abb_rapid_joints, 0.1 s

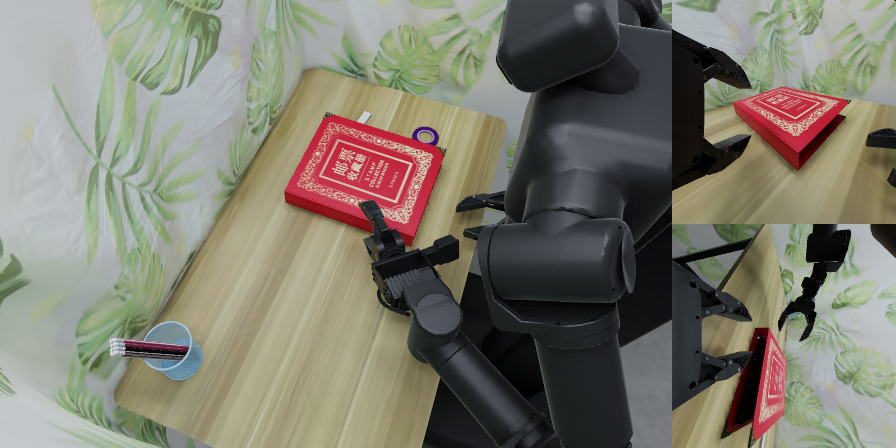R joints 42 -34 41 -77 17 -62 -37, 83 -110 48, 86 50 -11, 50 -87 0, 59. L joints 32 32 -19 -130 -80 -16 -21, 278 8 98, 57 -67 -47, -31 35 -88, 87. Camera 140 525 982, 19 -47 -86, -93 -37 0
T_ROB_R: MoveAbsJ [42.5,-34.4,40.6,-77.2,17.0,-61.6,-37.1], vmax, fine, tool0;
T_ROB_R: g_MoveTo 59.3;
T_ROB_L: MoveAbsJ [32.0,31.9,-19.0,-129.9,-80.4,-15.9,-21.5], vmax, fine, tool0;
T_ROB_L: g_MoveTo 87.4;

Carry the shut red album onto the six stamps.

Stop;
